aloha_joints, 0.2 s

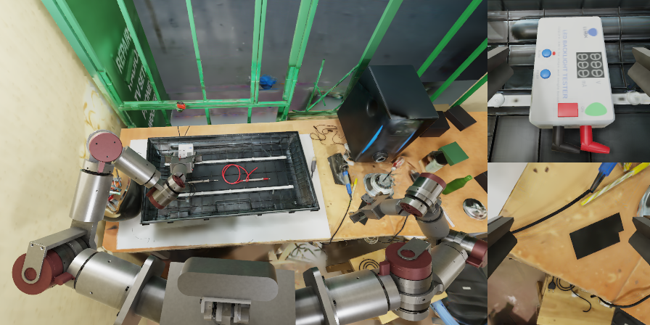R joints 136 -26 -88 -123 84 131 13, 314 -473 157, 30 -2 -95, 61 -76 21, 82. L joints -29 85 -142 116 112 78 -138, 533 266 108, 70 16 -70, 15 -99 -8, 82. Camera -38 -19 1171, 46 1 -89, 6 -100 2
[-0.506, 1.481, -2.486, 2.027, 1.960, 1.360, -2.407, 0.99, 2.377, -0.461, -1.529, -2.148, 1.474, 2.281, 0.230, 0.99]

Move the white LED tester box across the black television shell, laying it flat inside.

[-0.538, 1.475, -2.507, 2.040, 1.921, 1.365, -2.399, 1.00, 2.377, -0.461, -1.529, -2.148, 1.474, 2.281, 0.230, 0.99]
